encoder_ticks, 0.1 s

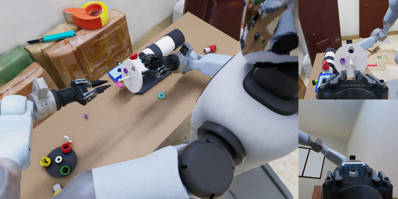R joints -55 59 3 88 55 29 -66, 384 -5 739, 14 86 49, 98 -19 7, 56. L joints 133 31 -76 -86 -79 -27 68, 418 122 734, -17 -93 -34, -98 20 -6, 19. Camera -15 357 1415, 36 -37 -86, -72 -70 0
1424,2724,2086,3052,2678,2380,1295,56,3556,2404,1183,1066,1155,1740,2822,19

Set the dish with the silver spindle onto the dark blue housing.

1432,2736,2085,3036,2685,2384,1283,15,3555,2409,1183,1058,1160,1738,2813,19
